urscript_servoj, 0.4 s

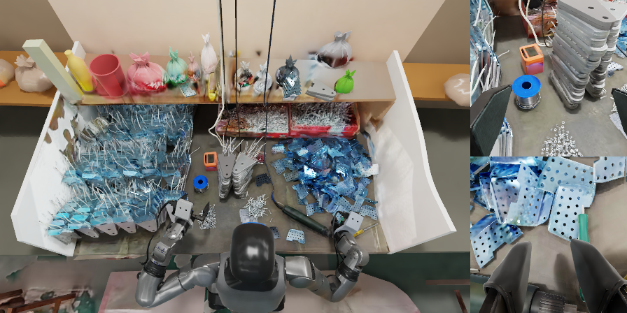R joints 6 -42 -62 -21 98 83 -34, 209 -344 64, 73 -12 -67, -38 -89 -25, 32. L joints 38 63 71 -53 -102 42 7, 224 195 199, 89 -31 -33, -32 -95 2, 82. Camera -107 45 1157, 47 2 -88, 4 -100 0
servoj([0.1122, -0.7406, -1.0741, -0.3744, 1.7168, 1.4537, -0.5871]) # right
rq_move(157) # right
servoj([0.6628, 1.1024, 1.2463, -0.9288, -1.7817, 0.7312, 0.1302]) # left
rq_move(0) # left

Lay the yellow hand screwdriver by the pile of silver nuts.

servoj([0.2379, -0.7140, -1.2659, -0.3164, 1.7623, 1.4717, -0.7247]) # right
rq_move(154) # right
